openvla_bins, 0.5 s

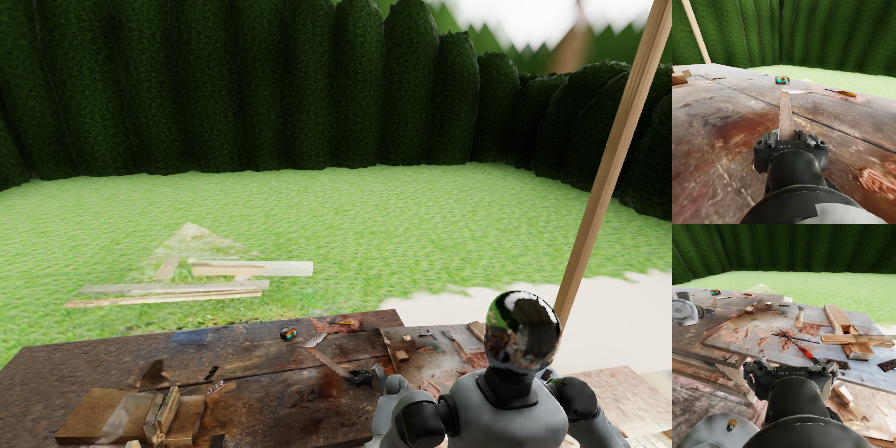R 725 701 1338, -36 26 90, 91 -14 40, 102. L 54 734 1562, -67 16 73, 68 -29 68, 37. Camera 1299, 0 -92 -39

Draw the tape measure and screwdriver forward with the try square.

128 128 128 128 128 128 255 128 128 128 128 128 128 0
